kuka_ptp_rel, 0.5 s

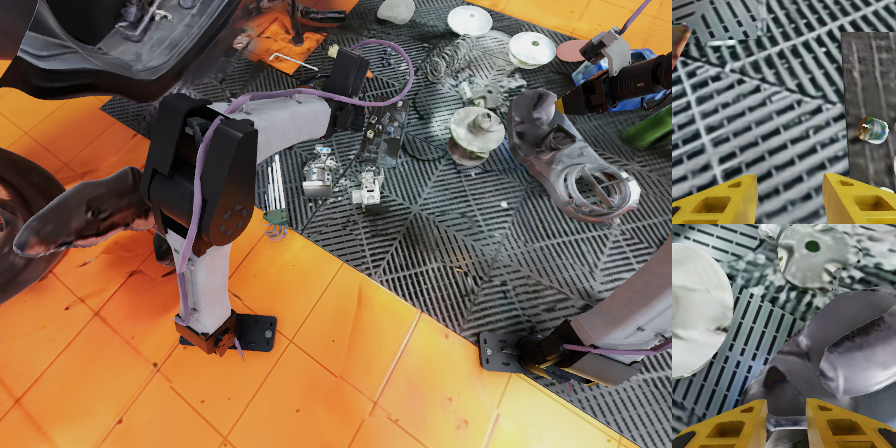R joints -17 134 126 -64 -28 -50, 523 -387 134, 40 36 -84, 63 -78 -3, 19. L joints -26 129 94 -13 -11 -12, 534 84 64, 67 -11 -73, -16 -99 0, 33. Camera 75 68 565, 30 5 -95, 7 -100 -3

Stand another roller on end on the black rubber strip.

R: PTP_REL {A1 -8.74, A2 1.19, A3 -2.46, A4 -0.19, A5 -7.49, A6 -11.42}
R: GRIP(0.0)
L: PTP_REL {A1 -4.72, A2 -1.96, A3 -3.49, A4 -0.24, A5 -3.18, A6 -3.64}
L: GRIP(33.2)
